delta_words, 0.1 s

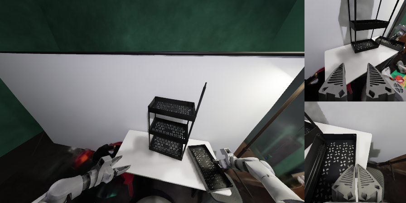R 576 855 414, -5 87 50, 99 0 11, 4. L -195 680 321, 50 59 63, 78 0 -63, 89. Base. Camera 884, 0 49 87, 100 -1 0

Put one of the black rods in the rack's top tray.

R left 2 up 5 near 3 cw 2 tipleft 2 close 4 L right 0 open 1 B500500500
